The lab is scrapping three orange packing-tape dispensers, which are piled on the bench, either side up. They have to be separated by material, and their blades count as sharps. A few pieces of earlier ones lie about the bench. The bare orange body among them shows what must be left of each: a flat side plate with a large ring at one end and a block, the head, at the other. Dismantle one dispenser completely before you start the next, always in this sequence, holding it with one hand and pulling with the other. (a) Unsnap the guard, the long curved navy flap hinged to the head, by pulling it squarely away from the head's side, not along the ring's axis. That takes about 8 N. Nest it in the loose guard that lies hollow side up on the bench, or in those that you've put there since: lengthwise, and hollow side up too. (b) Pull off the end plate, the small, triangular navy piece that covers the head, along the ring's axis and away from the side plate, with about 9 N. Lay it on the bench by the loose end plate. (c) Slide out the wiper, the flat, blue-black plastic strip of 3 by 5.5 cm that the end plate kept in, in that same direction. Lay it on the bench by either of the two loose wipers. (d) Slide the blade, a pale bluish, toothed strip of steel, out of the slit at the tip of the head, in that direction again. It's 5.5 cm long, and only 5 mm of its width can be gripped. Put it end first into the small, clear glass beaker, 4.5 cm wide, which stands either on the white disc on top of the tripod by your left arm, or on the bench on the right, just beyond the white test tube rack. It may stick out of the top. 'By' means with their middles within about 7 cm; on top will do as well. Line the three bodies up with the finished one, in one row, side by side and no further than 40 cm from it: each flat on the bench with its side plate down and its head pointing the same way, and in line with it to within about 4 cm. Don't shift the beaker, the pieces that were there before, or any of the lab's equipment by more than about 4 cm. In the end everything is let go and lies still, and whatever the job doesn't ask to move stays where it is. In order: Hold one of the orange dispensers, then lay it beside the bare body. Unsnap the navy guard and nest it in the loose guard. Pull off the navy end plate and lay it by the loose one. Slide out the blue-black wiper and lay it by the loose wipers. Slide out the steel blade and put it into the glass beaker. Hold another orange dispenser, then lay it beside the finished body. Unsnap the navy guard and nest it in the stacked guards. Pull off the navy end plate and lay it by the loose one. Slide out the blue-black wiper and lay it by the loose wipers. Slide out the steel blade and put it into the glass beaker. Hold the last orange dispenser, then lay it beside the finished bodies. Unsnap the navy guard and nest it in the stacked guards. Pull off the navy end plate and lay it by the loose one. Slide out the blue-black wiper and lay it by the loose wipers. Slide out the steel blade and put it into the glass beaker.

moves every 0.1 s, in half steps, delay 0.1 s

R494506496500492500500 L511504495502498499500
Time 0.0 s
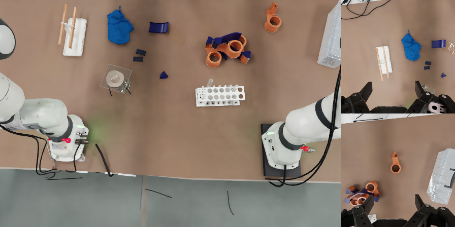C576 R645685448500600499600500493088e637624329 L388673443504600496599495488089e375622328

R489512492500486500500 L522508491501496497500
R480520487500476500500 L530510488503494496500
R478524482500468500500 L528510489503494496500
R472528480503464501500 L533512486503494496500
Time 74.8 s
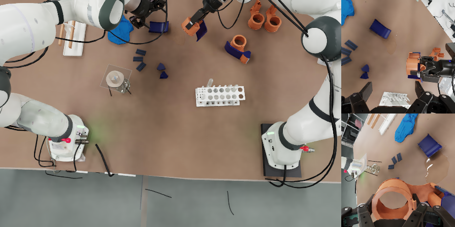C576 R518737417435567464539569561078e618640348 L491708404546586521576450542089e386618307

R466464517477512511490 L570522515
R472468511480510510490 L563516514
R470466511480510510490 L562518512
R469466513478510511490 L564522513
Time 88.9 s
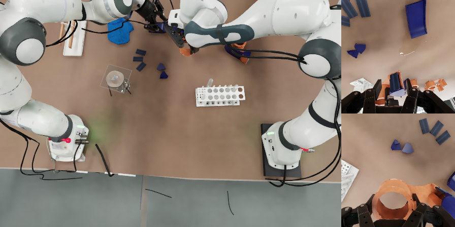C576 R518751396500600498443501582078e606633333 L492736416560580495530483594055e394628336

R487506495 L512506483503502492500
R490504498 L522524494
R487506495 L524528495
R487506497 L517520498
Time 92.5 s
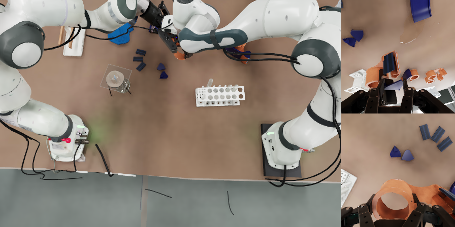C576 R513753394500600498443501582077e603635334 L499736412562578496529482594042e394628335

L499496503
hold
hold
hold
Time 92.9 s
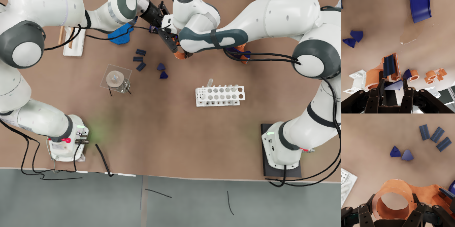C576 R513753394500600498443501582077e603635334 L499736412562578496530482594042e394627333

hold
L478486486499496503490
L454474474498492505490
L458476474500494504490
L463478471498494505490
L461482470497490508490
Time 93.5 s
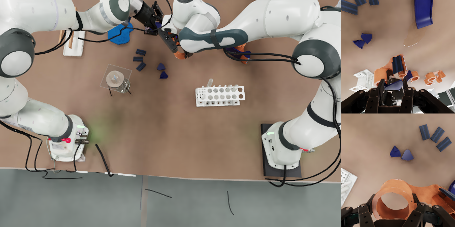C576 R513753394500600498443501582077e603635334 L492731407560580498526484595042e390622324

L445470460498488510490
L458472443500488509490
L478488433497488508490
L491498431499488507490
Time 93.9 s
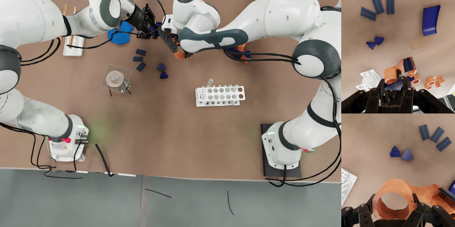C576 R513753394500600498443501582077e603635334 L484726395555584501517487598042e387618311

L501514439500488509490
L511536446500488509490
L520548454500488509490
L521556474501488506490
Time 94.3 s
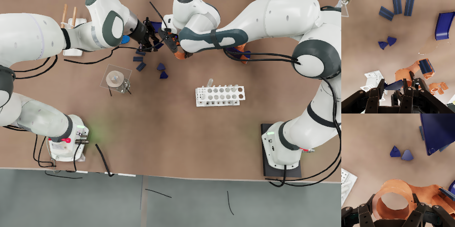C576 R513753394500600498443501582077e603635334 L486732385550586505511488599042e387618307

L521560488501488506490
L524570495499488507490
L517542498500492504490
L517536498502492504490
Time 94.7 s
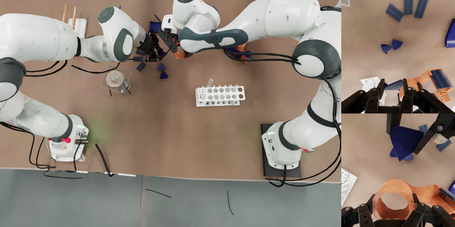C576 R513753394500600498443501582077e603635334 L489744382546589508504489599042e392620314

L518548496500490504490
L526574489500488509490
L520546499502492504490
L518536500502492504490
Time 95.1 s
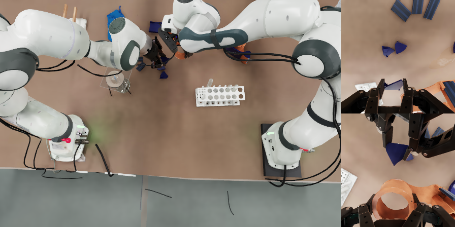C576 R513753394500600498443501582077e603635334 L493755381542590511497489599042e399624323

L517546494500490504490
L528572489501488506490
L520546499502494504490
L516538501502494504490
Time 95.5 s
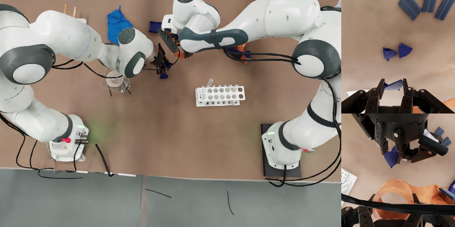C576 R513753394500600498443501582077e603635334 L497766380538592513491489599042e407629327

L517544498500490504490
L524566490501488506490
L522546496502492504490
L509530505
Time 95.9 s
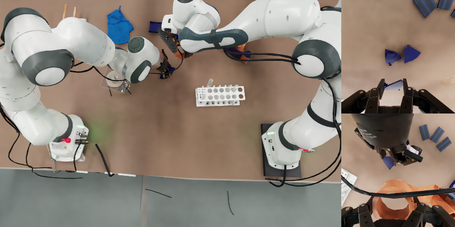C576 R513753394500600498443501582077e603635334 L500776378534593516485489598042e415634329

L502526504
L503536501501498502490
L511528499
L508518498
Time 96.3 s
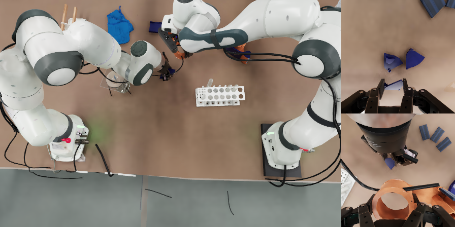C576 R513753394500600498443501582077e603635334 L500782378532593516485488598042e418637330

L505514502
L504516503
L506514499
L504514500
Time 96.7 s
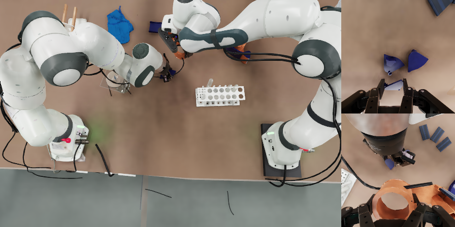C576 R513753394500600498443501582077e603635334 L500785378532593516484488598042e421639331

L504514500
L504510498
L501510497
L501510497500498500514
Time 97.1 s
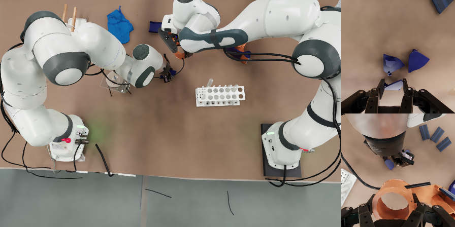C576 R513753394500600498443501582077e603635334 L501785378533593517484488598042e421640332

L501510497500498500511
L499510498500500500511
L500504500500500500506
hold
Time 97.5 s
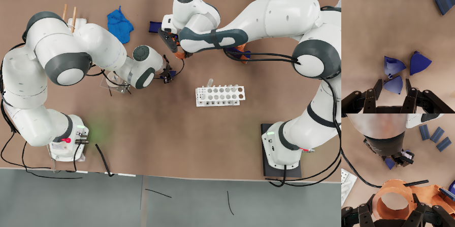C576 R513753394500600498443501582077e603635334 L501787378533593517484488598053e422641332

hold
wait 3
L496466500
L494434501
L468418507496514504500
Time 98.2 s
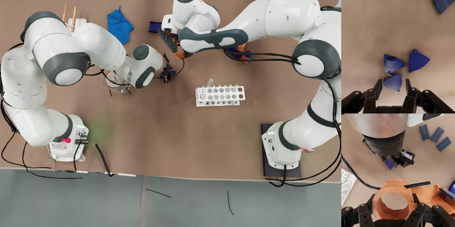C576 R513753394500600498443501582077e603635334 L501780379533593517484488598053e417637331

L445432511493528508500
L428446526493536508500
L434446524493538508500
L447440515489536505462
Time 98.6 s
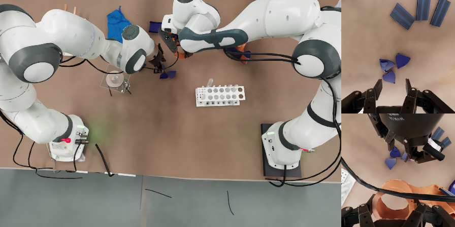C576 R513753394500600498443501582077e603635334 L487765382529596503511493599051e402627327

L453432519489536505462
L465426524490538503466
L474422524490538503475
L478422524489536501484
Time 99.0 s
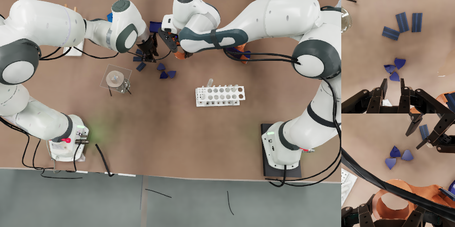C576 R513753394500600498443501582077e603635334 L479750387526596489538500592018e394623323

L477420527489536501494
L477422527488538499500
L477420527487538497500
L478420529489536496500
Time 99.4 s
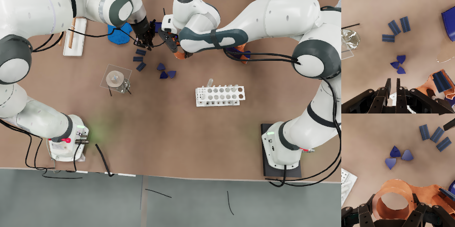C576 R513753394500600498443501582077e603635334 L475735391523594476559506580015e391622324

L479422530489536496500
L494436543487536495500
L506448562486536494500
L527482569488534493500
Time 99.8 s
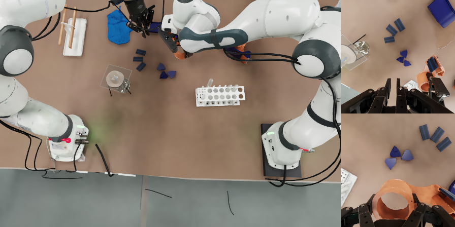C576 R513753394500600498443501582077e603635334 L473720401518591462580509559015e393628334

L542500562488530493500
L540508540491522495500
L545514523491522495500
L554520509492526493500
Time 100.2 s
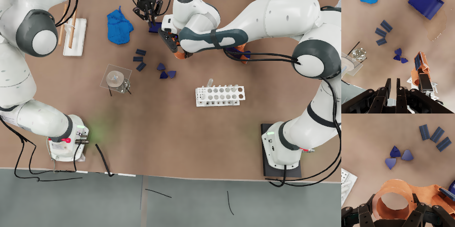C576 R513753394500600498443501582077e603635334 L480722408515587453589508545015e399639348

L552522506492522493500
L550532507490520494500
L544526503489522492500
L547526501492520493500
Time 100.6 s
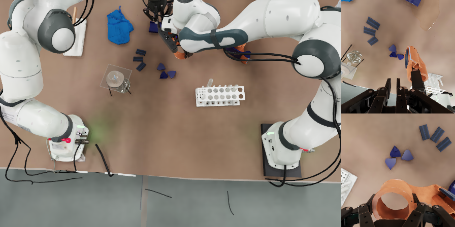C576 R513753394500600498443501582077e603635334 L491727408512583445596506529015e406651357

L529536506496512496500
L505532506
L496530506
L502528504
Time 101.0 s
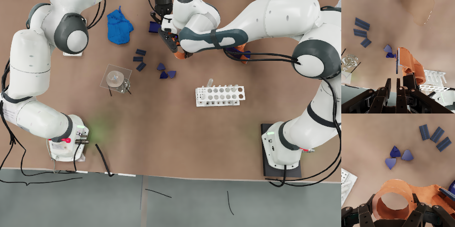C576 R513753394500600498443501582077e603635334 L494734408510581442597504524015e411660361

L505524502
L504520503
L502518504
L502518504
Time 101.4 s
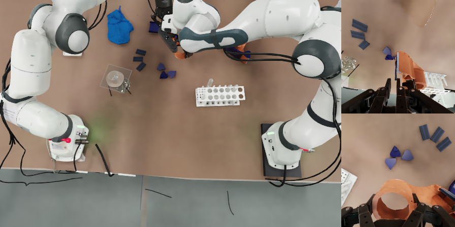C576 R513753394500600498443501582077e603635334 L495738408510581442597504524015e411661361

L502518504
L502518504
L502512504
L504508503
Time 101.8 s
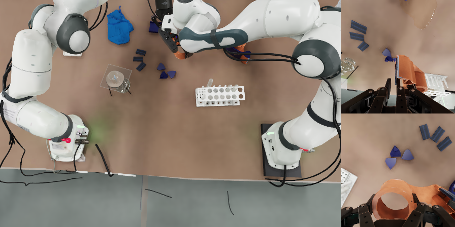C576 R513753393500600498443501582077e603635334 L495741408510581442597505523015e411662362

L504504503
L504504503
L504504503
L504504503
L504504503
L504502503
L503502501
hold
R496500500
R496500500
R496500500
hold
L505502502499502498500
L508504503
L508504503499500498485
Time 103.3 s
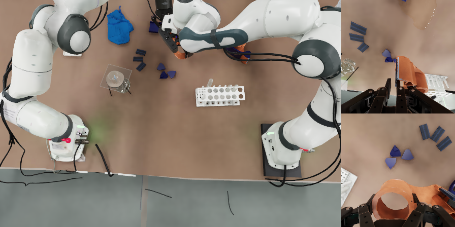C576 R513753394500600498443501582077e603635334 L495741409510581442597504522015e411662362

L507502501502498499485
R496498500 L506500499502498499488
hold
L504490498
